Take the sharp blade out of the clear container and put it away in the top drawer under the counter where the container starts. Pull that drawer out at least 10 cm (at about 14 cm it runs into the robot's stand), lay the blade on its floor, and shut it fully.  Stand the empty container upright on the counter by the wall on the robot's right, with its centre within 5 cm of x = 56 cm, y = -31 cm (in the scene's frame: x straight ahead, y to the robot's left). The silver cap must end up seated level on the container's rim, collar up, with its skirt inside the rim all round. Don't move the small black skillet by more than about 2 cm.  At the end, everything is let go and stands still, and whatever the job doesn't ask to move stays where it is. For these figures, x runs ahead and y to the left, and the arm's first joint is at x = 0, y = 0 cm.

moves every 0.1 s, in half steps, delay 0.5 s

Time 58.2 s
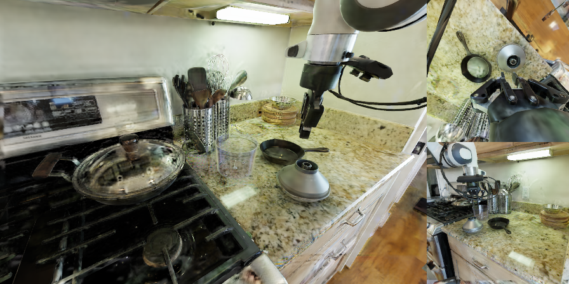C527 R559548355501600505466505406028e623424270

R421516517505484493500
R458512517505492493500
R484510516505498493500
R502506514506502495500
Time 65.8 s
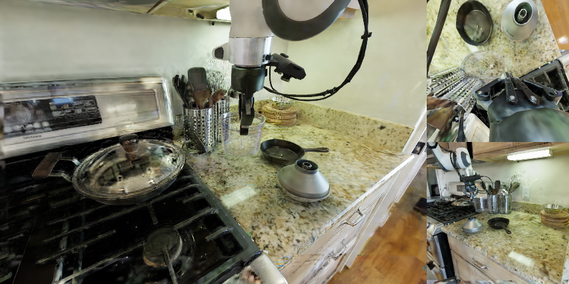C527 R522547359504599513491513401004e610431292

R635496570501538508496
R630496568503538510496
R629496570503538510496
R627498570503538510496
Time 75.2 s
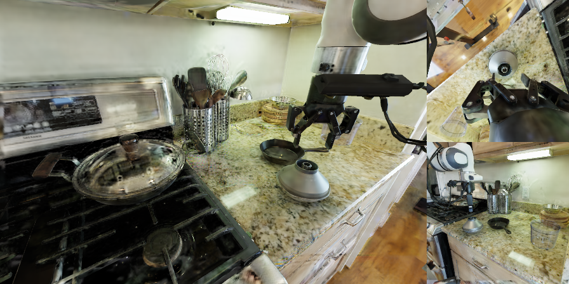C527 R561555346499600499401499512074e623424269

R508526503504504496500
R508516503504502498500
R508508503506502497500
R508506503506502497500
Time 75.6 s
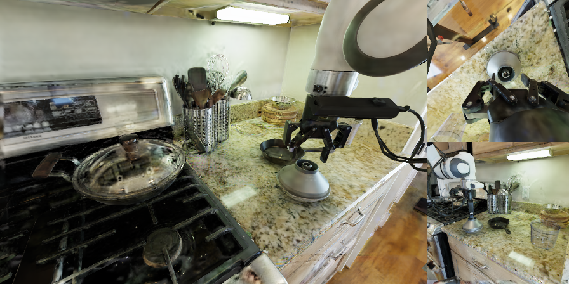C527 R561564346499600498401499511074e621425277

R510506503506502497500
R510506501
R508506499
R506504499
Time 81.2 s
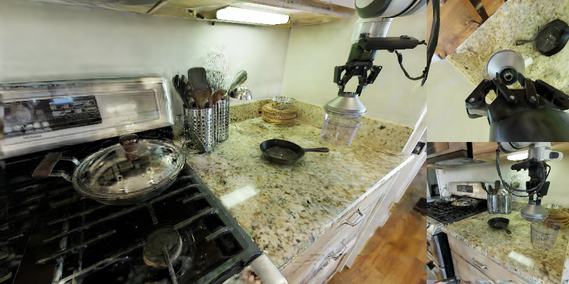C527 R626536413501600499401501512056e632431300

hold
R515500512
R529502529
R545506547
R553510561
R549520559
R542526554
R527532539
R515534527
R506534517
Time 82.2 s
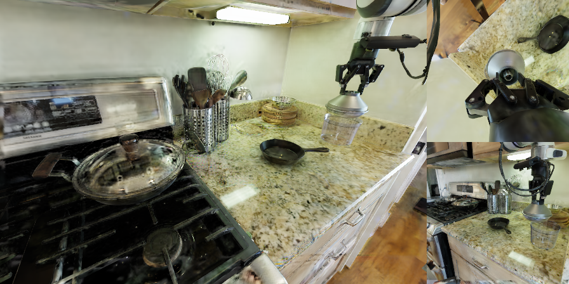C527 R629535416501600500401501514056e633432301

R504534514
R503536512
R504540514504496502490
R504542514504496502490
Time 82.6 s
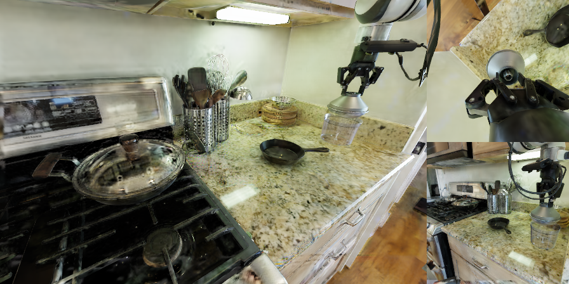C527 R635538422501600499401501514056e634435307

R503546512504496502490
R503536510504496502490
R505524508504496502490
R505514508504496502490
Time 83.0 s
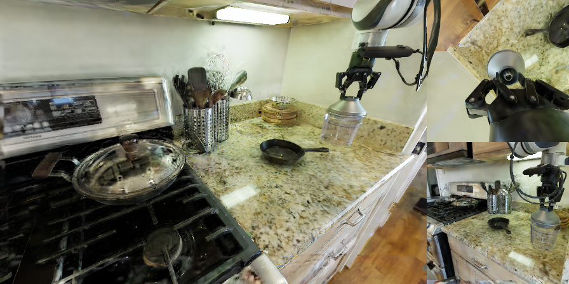C527 R635542422501600497401501514056e634436310

R505508506506496501490
R505506506506496501490
R505506506506496501490
R504508502
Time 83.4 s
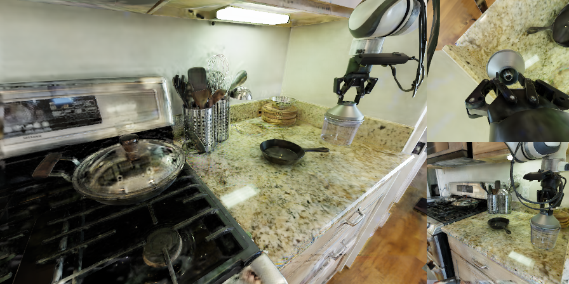C527 R635548423501600497401501514056e634438312

R502508498
R500504498
R496500498
R496500496
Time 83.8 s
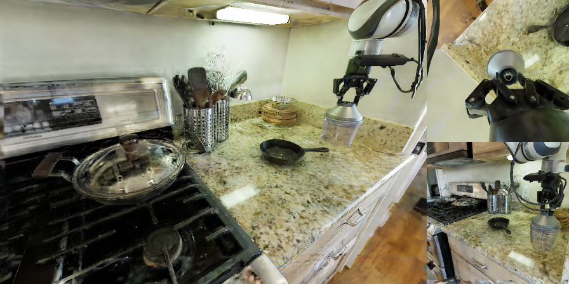C527 R635548423501600498401501514056e635438312

R496500496
R498500496
R498500496
R498500496
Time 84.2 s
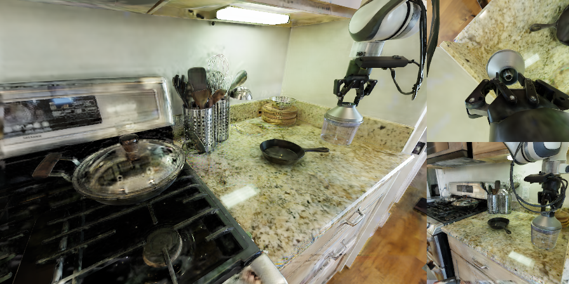C527 R636549424501600500401501513056e635438312

R498500496
hold
hold
hold
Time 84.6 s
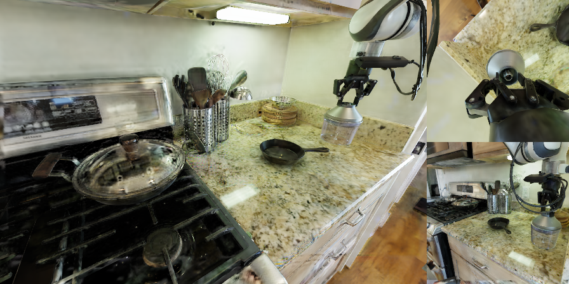C527 R636549424501600500401501512056e635438312

R500500498498500500519
R500500498498500500519
R500500498498500500519
R500498500498500500512
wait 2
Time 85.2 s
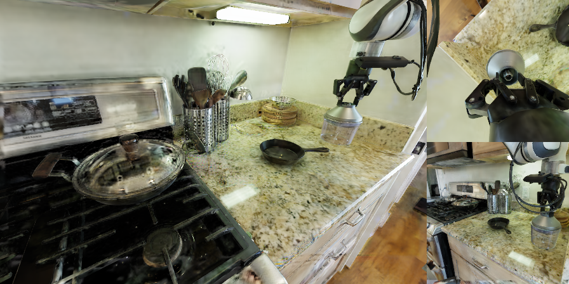C527 R636549424500600500401500512056e635438312

hold
hold
hold
hold
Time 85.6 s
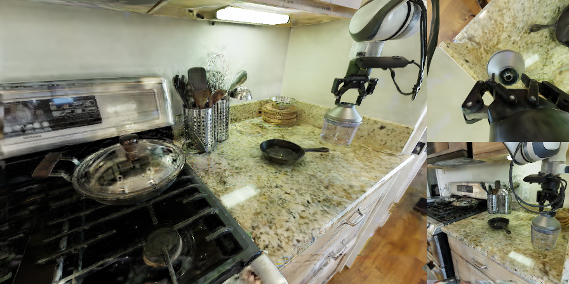C527 R636549423500600500401501512075e635438312

R500498504
R500498504
R500472502
R500446500
R494414485
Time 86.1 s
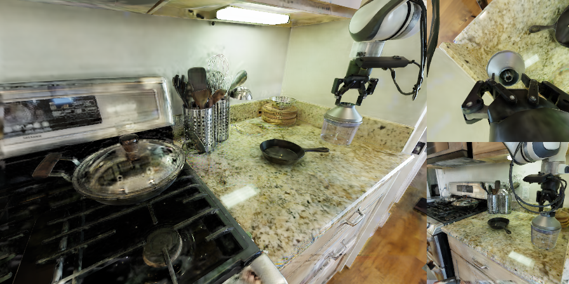C527 R636549423501600499401501512075e635438312

R491390469
R485398459
R483416454
R486454463
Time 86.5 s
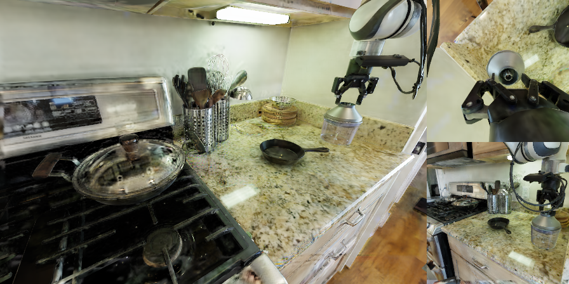C527 R636547423501600499401501512075e635437311

R489486473
R492508483
R493516489
R493516491
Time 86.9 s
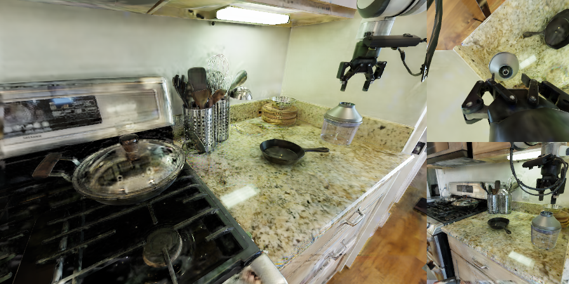C527 R635533421501600499401501512075e635434306

R493512493
R494510497
R494504499
R496502502
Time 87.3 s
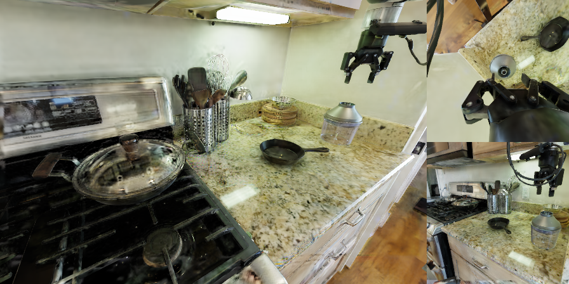C527 R634527418501600499401501511075e634431301

R498498502
R500498502
hold
hold
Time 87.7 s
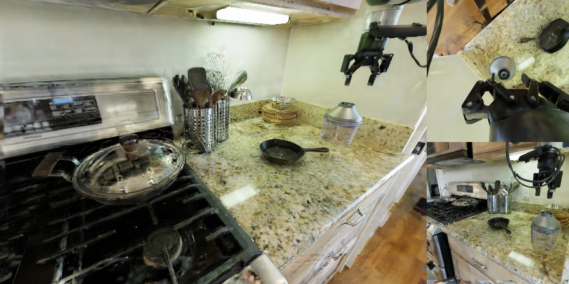C527 R634529416501600498401501512075e634431301

hold
hold
hold
hold
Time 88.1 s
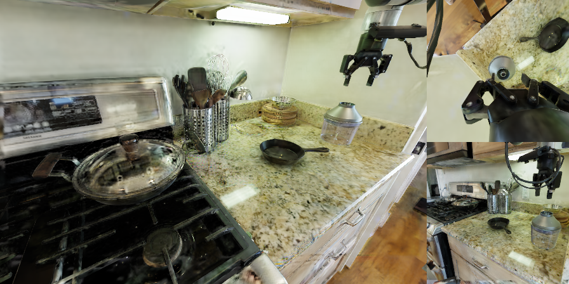C527 R633529417500600499401500512075e634431301

hold
hold
hold
hold
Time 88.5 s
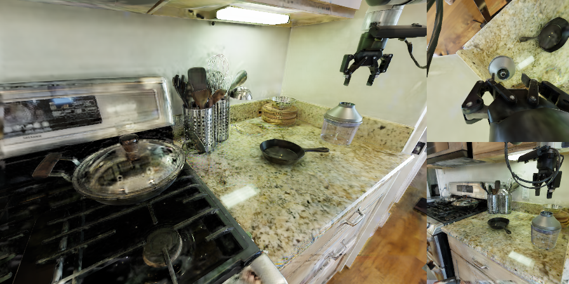C527 R633529417500600499401500512075e634431301

hold
hold
hold
hold
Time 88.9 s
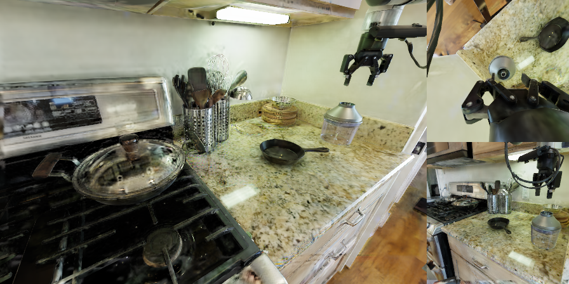C527 R634529417500600499401500512075e634431301

hold
hold
hold
hold
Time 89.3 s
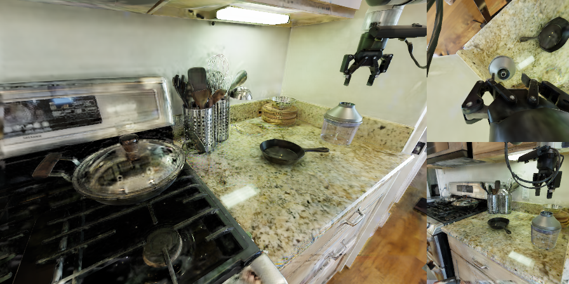C527 R634529417500600499401500512075e634431301

done
